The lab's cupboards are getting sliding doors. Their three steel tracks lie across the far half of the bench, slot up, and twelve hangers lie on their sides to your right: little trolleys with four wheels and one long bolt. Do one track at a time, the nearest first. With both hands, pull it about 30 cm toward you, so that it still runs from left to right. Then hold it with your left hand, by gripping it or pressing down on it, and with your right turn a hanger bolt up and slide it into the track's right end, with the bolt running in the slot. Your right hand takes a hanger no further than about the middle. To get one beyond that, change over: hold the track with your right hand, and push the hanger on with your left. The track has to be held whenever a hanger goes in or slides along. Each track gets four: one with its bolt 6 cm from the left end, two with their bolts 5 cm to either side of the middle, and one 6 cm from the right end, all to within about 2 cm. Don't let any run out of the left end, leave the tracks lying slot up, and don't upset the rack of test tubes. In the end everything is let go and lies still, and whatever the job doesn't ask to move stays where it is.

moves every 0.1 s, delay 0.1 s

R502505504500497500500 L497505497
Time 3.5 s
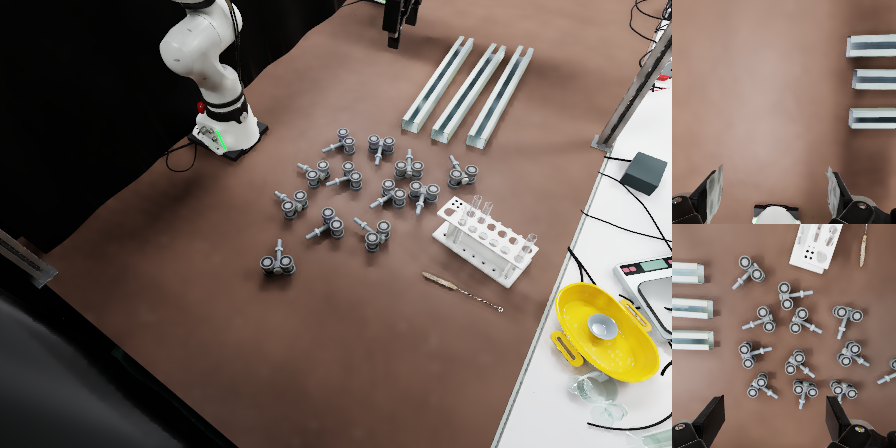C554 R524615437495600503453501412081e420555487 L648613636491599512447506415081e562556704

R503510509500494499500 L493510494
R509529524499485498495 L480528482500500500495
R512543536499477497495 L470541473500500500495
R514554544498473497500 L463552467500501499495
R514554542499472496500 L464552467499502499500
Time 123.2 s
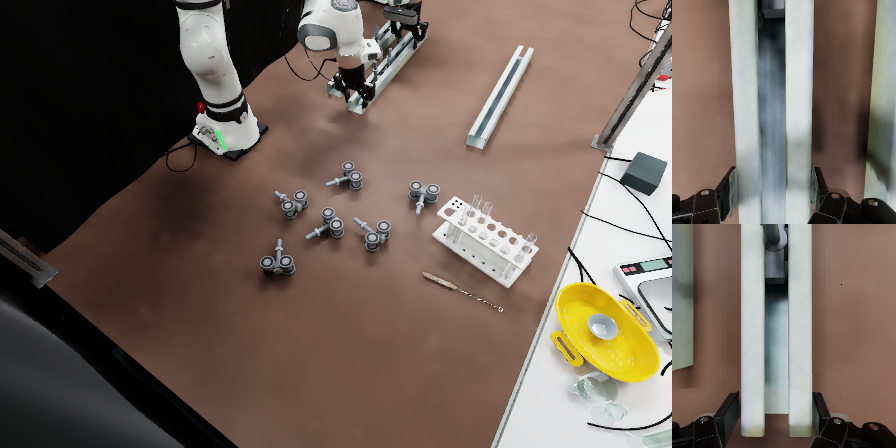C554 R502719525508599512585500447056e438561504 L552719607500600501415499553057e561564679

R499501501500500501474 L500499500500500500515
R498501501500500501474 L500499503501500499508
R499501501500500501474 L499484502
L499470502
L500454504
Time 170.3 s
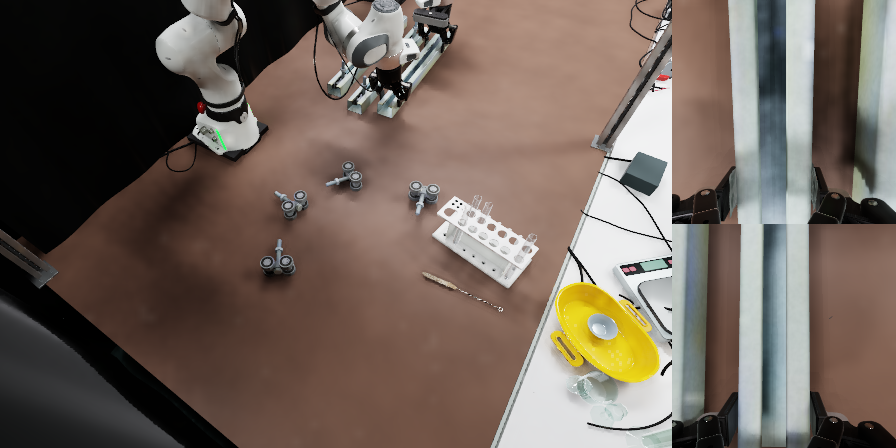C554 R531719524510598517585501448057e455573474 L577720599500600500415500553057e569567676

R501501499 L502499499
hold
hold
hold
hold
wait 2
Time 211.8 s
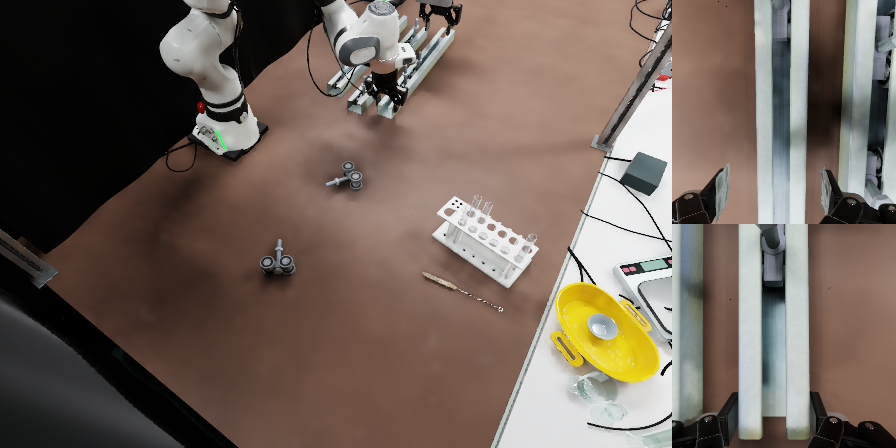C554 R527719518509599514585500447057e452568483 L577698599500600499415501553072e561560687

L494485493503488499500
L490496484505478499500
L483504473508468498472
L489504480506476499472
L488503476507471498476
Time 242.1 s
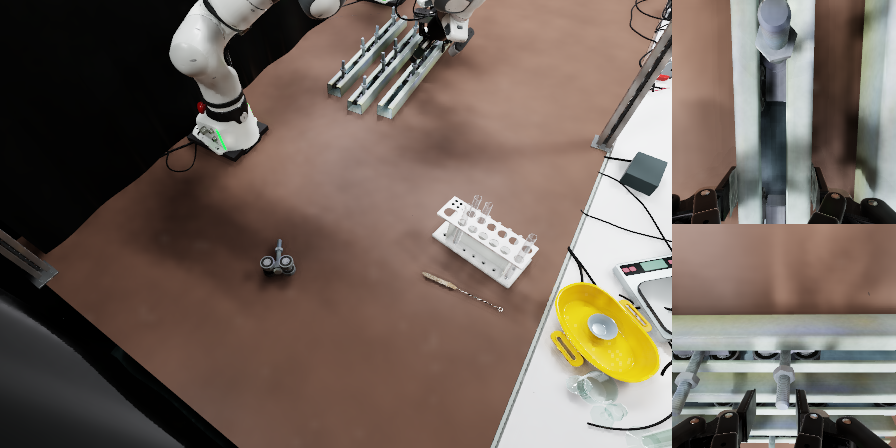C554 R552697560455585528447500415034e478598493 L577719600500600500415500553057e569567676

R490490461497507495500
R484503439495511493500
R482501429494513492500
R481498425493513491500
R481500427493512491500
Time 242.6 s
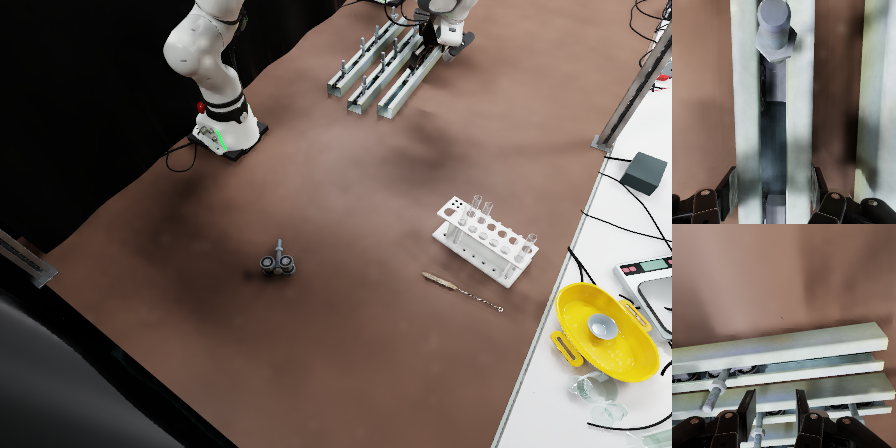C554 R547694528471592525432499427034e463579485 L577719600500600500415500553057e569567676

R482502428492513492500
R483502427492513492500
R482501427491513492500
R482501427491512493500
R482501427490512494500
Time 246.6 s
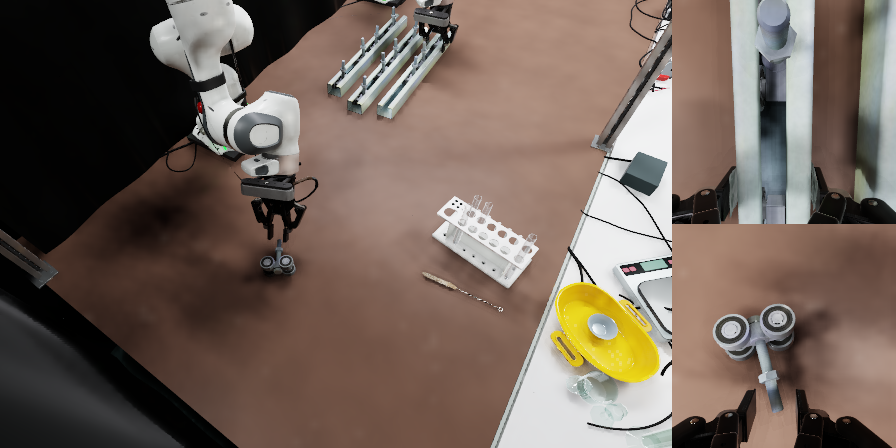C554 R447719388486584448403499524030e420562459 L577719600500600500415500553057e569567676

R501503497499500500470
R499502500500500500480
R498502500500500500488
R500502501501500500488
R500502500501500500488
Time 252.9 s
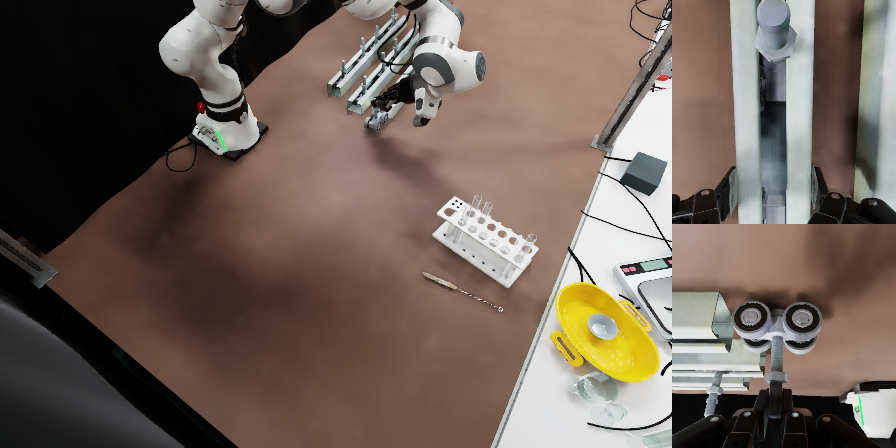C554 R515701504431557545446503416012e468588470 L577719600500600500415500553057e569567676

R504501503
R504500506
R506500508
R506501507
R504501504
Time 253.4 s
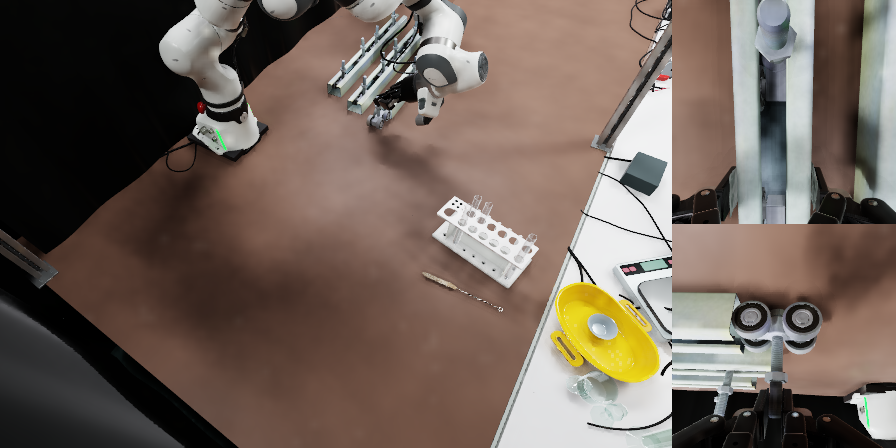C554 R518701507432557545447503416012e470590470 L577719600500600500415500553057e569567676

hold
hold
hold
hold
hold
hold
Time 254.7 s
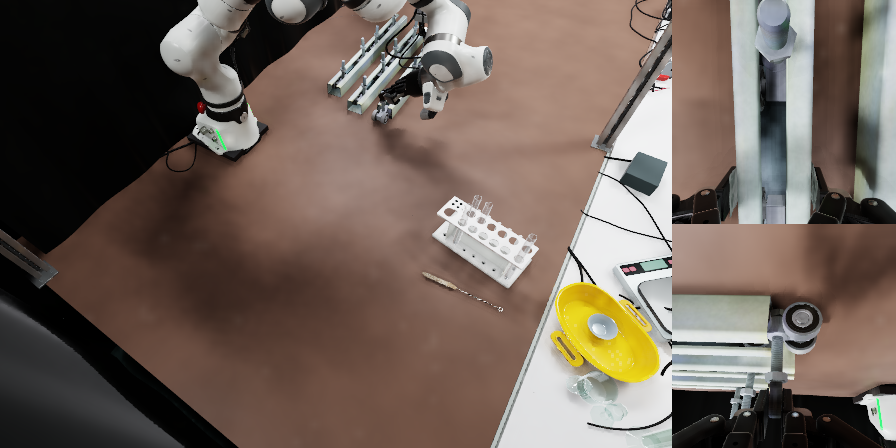C554 R522702515431557546447503416012e473594472 L577719600500600500415500553057e569567676

R512499517
R512501517
R512501518
R512500518
R511499516
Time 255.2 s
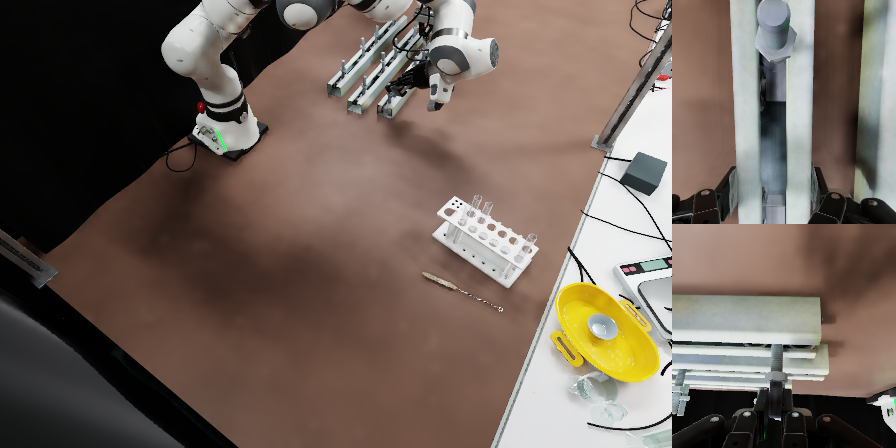C554 R528702524431556546447504416012e476599475 L577719600500600500415500553057e569567676

R507499510500500501523
R503500505500500501522
R501501501500500500522
R501503500500501499512
R500503500
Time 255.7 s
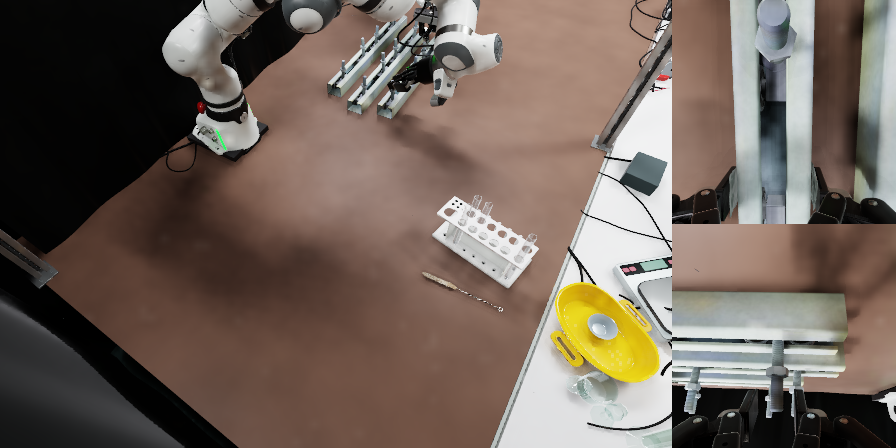C554 R530701527431556546446504416034e478601477 L577719600500600500415500553057e569567676

R500503500
R500503500
hold
hold
hold
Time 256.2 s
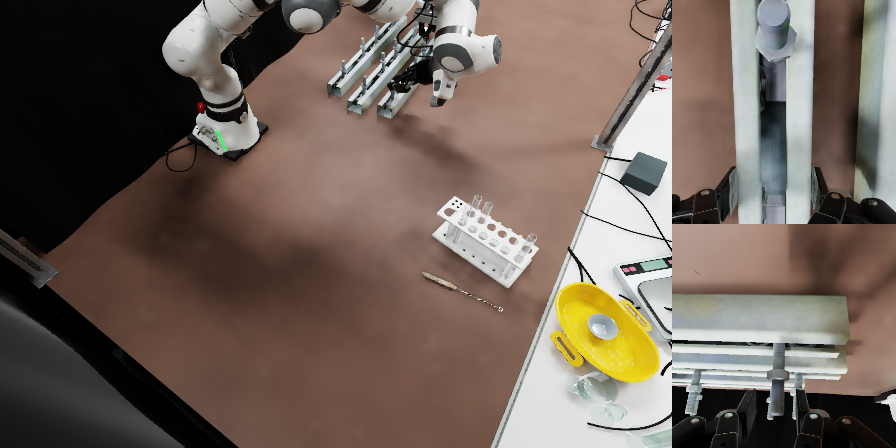C554 R530702527431556547446504416034e478601477 L577719600500600500415500553057e569567676

hold
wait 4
R500494500 L500500500500500500515
R500489500 L500500500500500500515
R499479498 L500495500500500500515
R498474498 L501489498500500500508
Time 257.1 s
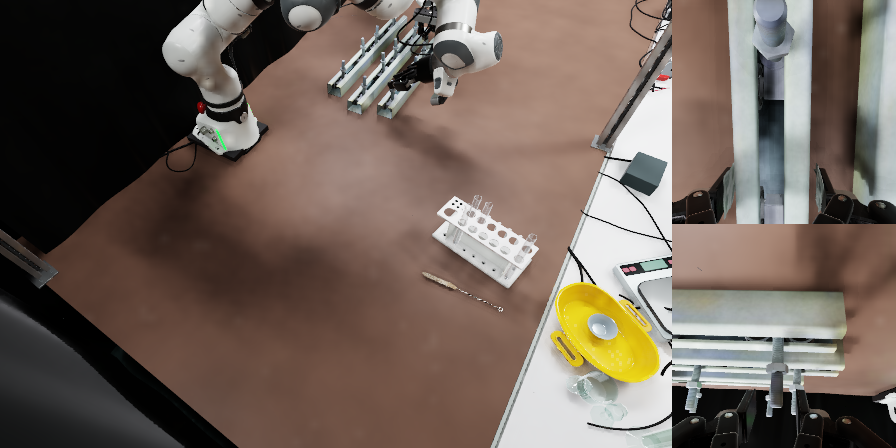C554 R530696526432557546446504416034e475597476 L577718600500600500415500553072e567565680

R493470485 L501471498
R489469473 L500458499
R485463460501500501538 L500448500
R484458455501500500538 L499450501
R488469468500500500535 L501463500
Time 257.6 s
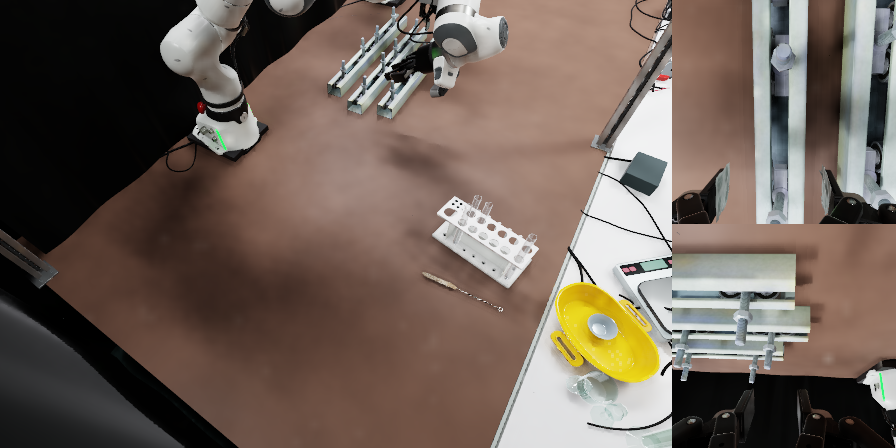C554 R525680511431556547446504416047e470589473 L578698600500600500415500553072e560559689

R493483483500500500525 L503473500
R497499498500499501516 L509471500
R499502500500499501506 L514462501
L515459502
L513465502
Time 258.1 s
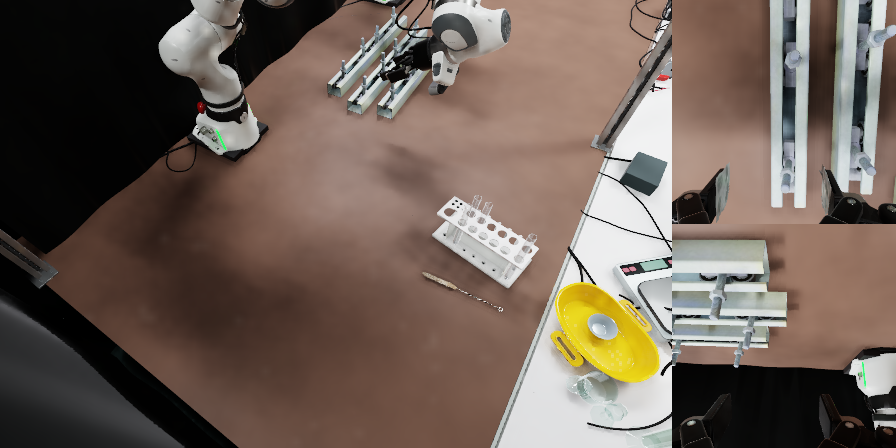C554 R523676507431556546446504416072e466585471 L583681601500600500415500553072e552556699

L507483500
L504493499
hold
L500500498
L500500497
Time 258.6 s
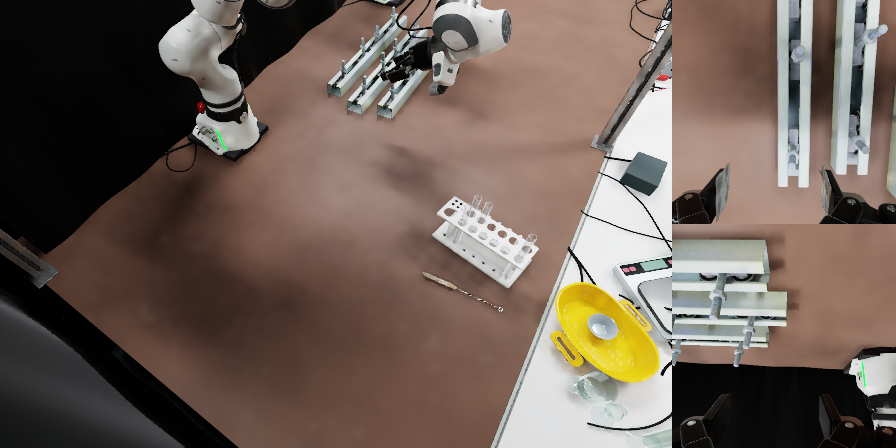C554 R523676507431556546447504416072e466585471 L584676602500600500415499553072e550555703

L500500497
L500500498
hold
hold
hold
hold
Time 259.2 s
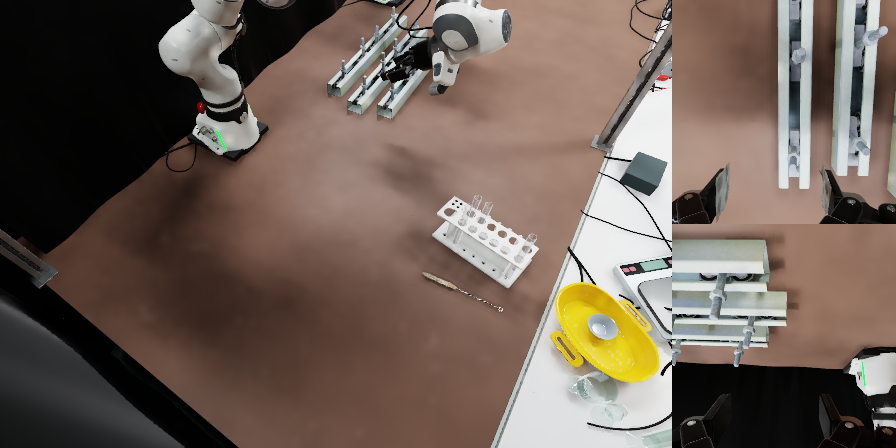C554 R523676507431556546447504416072e466585471 L584676601500600500415500553072e550555702

hold
hold
hold
hold
hold
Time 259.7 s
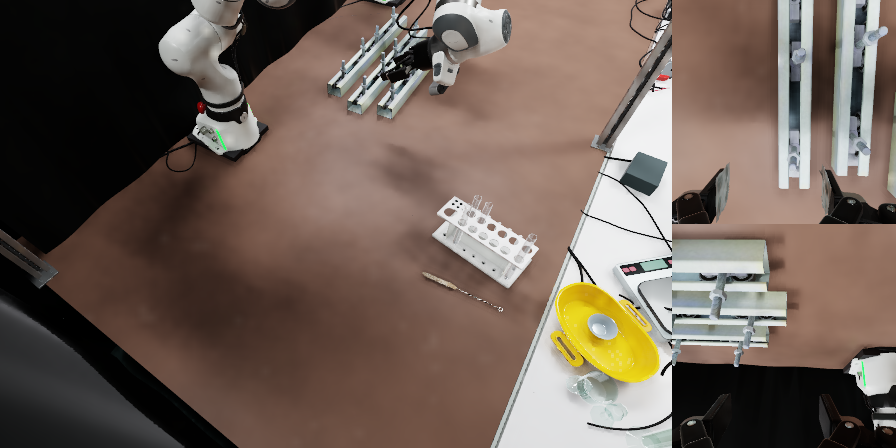C554 R523676507431556546447504416072e466585471 L584676601500600500415500553072e550555702

hold
hold
hold
hold
hold
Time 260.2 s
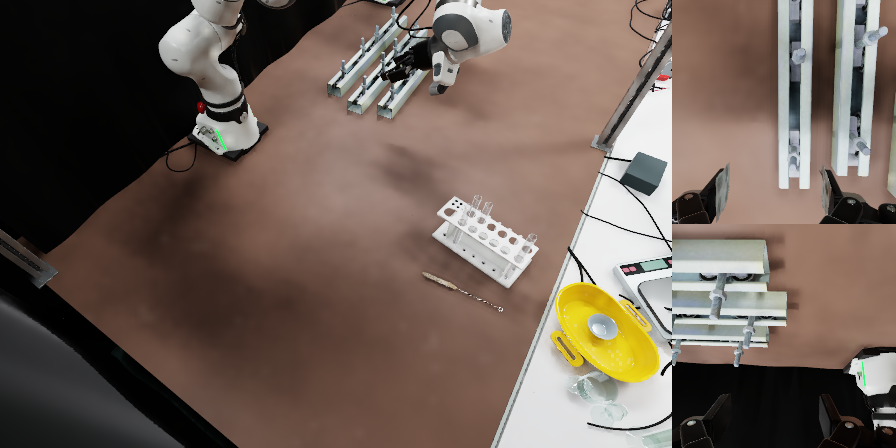C554 R523676507431556546447504416072e466585471 L584676601500600500415500553072e550555702

done
